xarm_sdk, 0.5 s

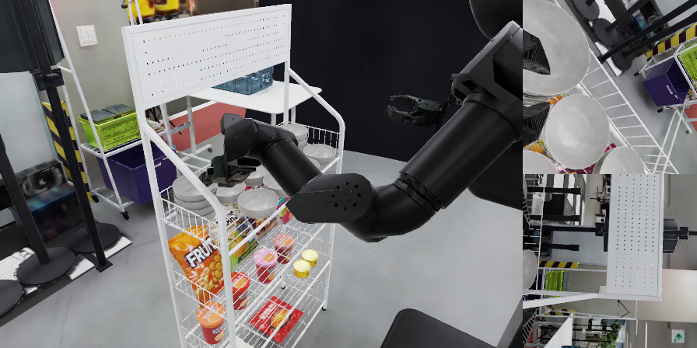R 345 -242 274, 99 10 7, 10 -99 5, 89. L 635 243 109, 67 -28 -68, -57 -79 -23, 33. Camera 7 872 643, 51 -70 -50, -81 -59 0
right.set_servo_cartesian([344.9, -242.4, 273.8, 35.0, -84.9, 150.6])
right.set_gripper_position(850)
left.set_servo_cartesian([634.6, 243.0, 108.9, -161.5, -43.9, -48.6])
left.set_gripper_position(316)

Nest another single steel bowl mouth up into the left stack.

left.set_servo_cartesian([587.4, 192.1, 124.1, -162.3, -44.1, -47.9])
left.set_gripper_position(326)
